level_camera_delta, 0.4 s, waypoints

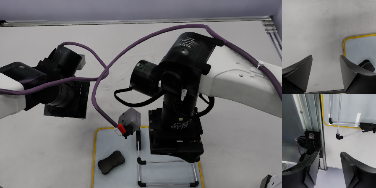R 97 528 227, -3 98 -18, -4 18 98, 40. L -189 609 367, 4 88 47, 100 0 -9, 52. Camera 715, 0 82 58, 100 1 0

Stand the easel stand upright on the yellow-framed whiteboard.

done
